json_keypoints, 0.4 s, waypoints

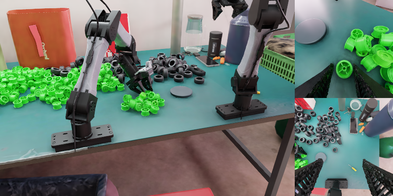R 279 -357 323, 48 -2 -88, 0 -100 2, 94. L 247 6 18, -53 -44 -72, -62 78 -2, 49. Camera -727 307 547, 84 -26 -48, -30 -96 0
{"right": {"points": [221.2, -355.1, 427.9, 278.8, -300.0, 321.6, 279.1, -414.0, 323.8]}, "left": {"points": [310.7, 59.0, 103.9, 225.0, 32.7, 17.0, 268.0, -21.2, 18.3]}}

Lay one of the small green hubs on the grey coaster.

{"right": {"points": [221.1, -355.1, 427.9, 278.7, -300.0, 321.6, 279.1, -414.0, 323.9]}, "left": {"points": [309.0, 59.3, 104.7, 220.5, 34.5, 19.9, 264.2, -20.4, 19.4]}}
